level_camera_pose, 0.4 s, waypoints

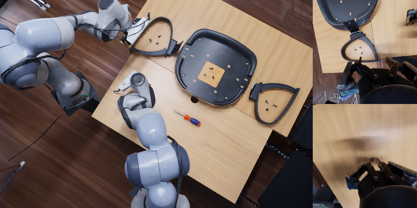R -84 1313 253, 0 100 -2, 64 1 77, 28. L -100 1148 540, 31 95 -1, -61 19 -77, 88. Camera 1347, 0 99 15, 100 0 0
R479828313500600498564501577028 L475787385531595499439519423088

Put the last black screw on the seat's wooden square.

R479834314500600500564500577027
